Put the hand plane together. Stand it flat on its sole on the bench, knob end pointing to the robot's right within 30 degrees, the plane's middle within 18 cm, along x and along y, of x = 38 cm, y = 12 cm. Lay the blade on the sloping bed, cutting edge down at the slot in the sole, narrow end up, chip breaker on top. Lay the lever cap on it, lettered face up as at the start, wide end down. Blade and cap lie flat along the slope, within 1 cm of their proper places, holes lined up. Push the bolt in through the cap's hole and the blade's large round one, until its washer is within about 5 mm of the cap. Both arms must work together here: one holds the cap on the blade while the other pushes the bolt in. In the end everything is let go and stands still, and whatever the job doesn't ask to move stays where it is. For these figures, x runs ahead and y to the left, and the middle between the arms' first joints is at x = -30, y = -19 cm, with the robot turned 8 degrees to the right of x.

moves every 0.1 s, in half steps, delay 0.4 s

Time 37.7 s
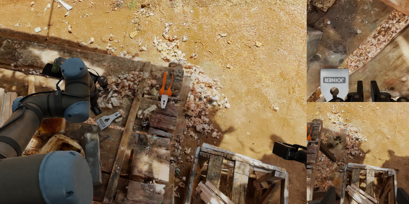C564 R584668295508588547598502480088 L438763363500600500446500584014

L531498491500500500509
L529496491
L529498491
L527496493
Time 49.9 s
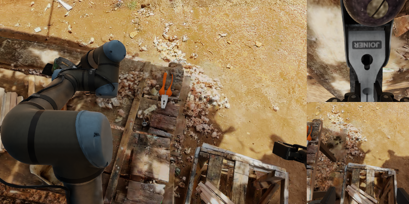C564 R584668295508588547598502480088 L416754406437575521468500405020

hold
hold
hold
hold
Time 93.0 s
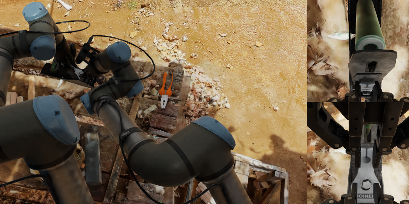C564 R422758403439576521532500595027 L414752406514599495532500595020

R500488502502500502474
R500490500502500500474
R500490500502500500475
R500490500500500500490
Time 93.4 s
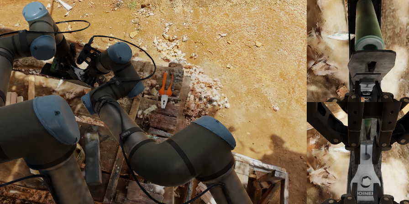C564 R423758403439576521532500595027 L414752406514599495532500595020

R498490500
R498490500
R498492502
R500492500
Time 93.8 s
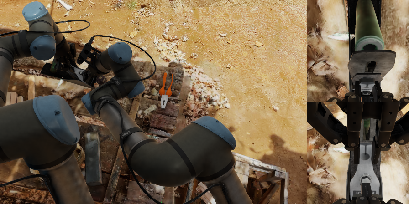C564 R423758403439576522532499595000 L414752406514599495532500595020

R500492500
R500494500
R498492502
R498494502
R496494502
R496498502
R496500502
R494500501
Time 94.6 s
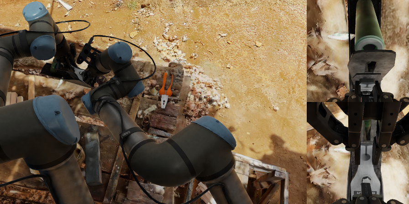C564 R422758403439576521532500595000 L414752406514599495532500595020

R494500499
R494498501
R494498501
R494498501
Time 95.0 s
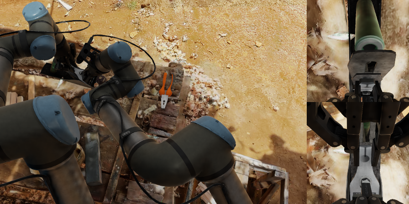C564 R422758403439576521532500595000 L414752406514599495532500595020

R494498499
R494498497
R496498498
R496500498
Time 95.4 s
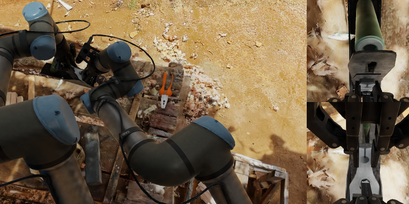C564 R422758404438576521532500595000 L414752406514599495532500595020

R496500498
R496500498
R496498498
R496498498
R496500498 L502502498
R496500498 L504504498
R496498498 L504506496
R496500498 L506506497
R496500498 L506504497
R496500498 L504502498
R496500498 L502500498500502500514
R496498498 L502500498500502500514
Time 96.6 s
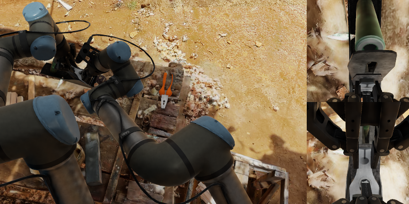C564 R421758404439576521532500595000 L414752406514599495532500595020

L502500498500502500514
L502500498500500500506
hold
hold
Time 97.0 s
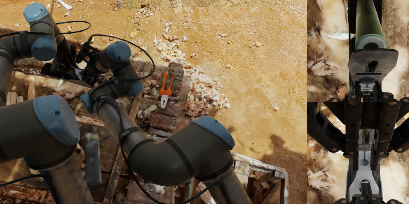C564 R421758404438576521532500595000 L414753406514599495532500595024

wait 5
R498498498 L498488502500500500511
R498496498 L496476502500500500511
R500494498 L494466501500500500511
R500492498 L494464501
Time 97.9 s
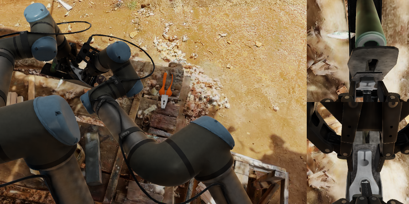C564 R421758404438576521532500595000 L415753406514599495532500595034

R500492498 L494466503
R504486496500500500540 L496466504500500500515
R508480497500500500540 L496466502500500500515
R511474495500500500540 L496466502500500500515
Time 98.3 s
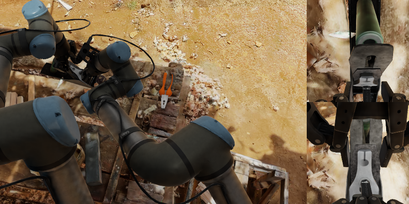C564 R421758404439576521532500595000 L414749406514599495532500595045

R512474497500500498540 L496466502
R511474495500500498534 L496466502
R512474497500500498522 L496464502
R512474497500500500510 L496464502
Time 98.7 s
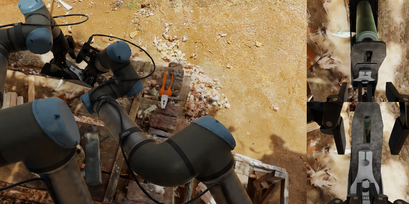C564 R422757403439576521532500595020 L414743406514599495532500595058

R510478499 L496470502
R527452491497500490500 L496438502
R546424484494500477500 L494402501
R546424486494500477500 L494416501
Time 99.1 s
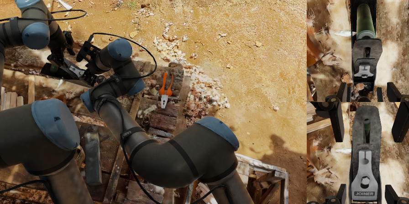C564 R424754402440577521532500595060 L414737406514599495532500595060

R525448494497500488500 L496462500
R510474497499498494500
R510474497
R508474499498500496500
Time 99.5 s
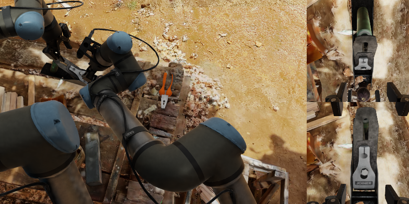C564 R430746400447582518533500595060 L413725407514599495532500595060

R508476499498500496500
R508480499
R508482499500500496500
R506480499
